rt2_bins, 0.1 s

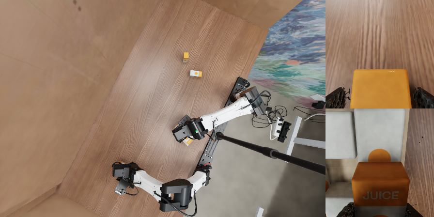R 221 42 110, 0 -1 -100, 95 -31 1, 36. L 391 528 58, -1 78 -62, 100 0 -2, 61. Camera 366 72 964, 3 -6 -100, -90 -44 0

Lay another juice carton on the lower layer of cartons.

0 128 128 128 128 128 128 185 128 128 128 128 128 128 82
